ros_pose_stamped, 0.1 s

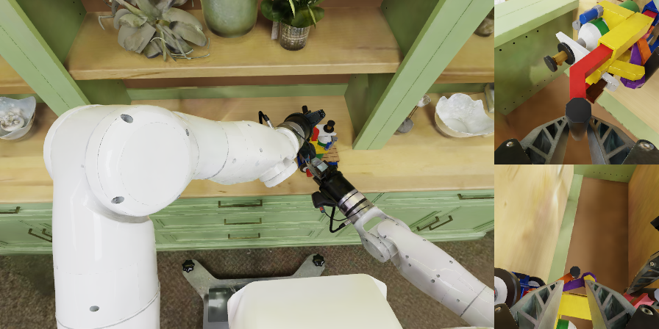R 498 -157 113, 85 52 -7, -2 16 99, 25. L 573 -139 212, 72 -48 -50, -2 70 -71, 15. Camera 85 53 809, 50 -2 -87, -5 -100 0
right_pose: {position: {x: 0.4981, y: -0.1566, z: 0.1128}, orientation: {x: 0.311, y: 0.661, z: 0.569, w: 0.378}}
right_gripper: {position: 0.0252}
left_pose: {position: {x: 0.5733, y: -0.1388, z: 0.2117}, orientation: {x: -0.159, y: 0.850, z: -0.351, w: 0.360}}
left_gripper: {position: 0.0149}

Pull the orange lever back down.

right_pose: {position: {x: 0.4985, y: -0.1646, z: 0.1110}, orientation: {x: 0.309, y: 0.662, z: 0.571, w: 0.375}}
right_gripper: {position: 0.0257}
left_pose: {position: {x: 0.5737, y: -0.1453, z: 0.2107}, orientation: {x: -0.160, y: 0.850, z: -0.350, w: 0.360}}
left_gripper: {position: 0.0000}
